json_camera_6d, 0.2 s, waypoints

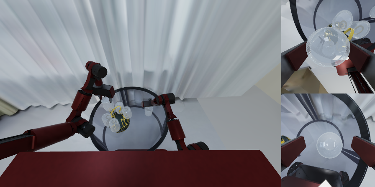R 77 104 867, -13 22 97, 98 -10 15, 92. L -259 50 722, 0 67 74, 97 17 -16, 71. Base. Head 0 48. Camera 858, -1 -67 -74
{"right": {"position": [0.077, 0.104, 0.867], "rotation": [-0.127, -0.970, 0.207, 0.984, -0.096, 0.152], "gripper": 0.092}, "left": {"position": [-0.259, 0.050, 0.722], "rotation": [0.236, -0.720, 0.653, 0.972, 0.171, -0.162], "gripper": 0.071}, "base": [0.000, 0.000, 0.000], "head": [0.000, 0.838]}

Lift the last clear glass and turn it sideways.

{"right": {"position": [0.079, 0.105, 0.874], "rotation": [-0.148, -0.967, 0.208, 0.985, -0.126, 0.116], "gripper": 0.092}, "left": {"position": [-0.260, 0.058, 0.729], "rotation": [0.235, -0.717, 0.656, 0.972, 0.171, -0.162], "gripper": 0.055}, "base": [0.000, 0.000, 0.001], "head": [0.000, 0.837]}
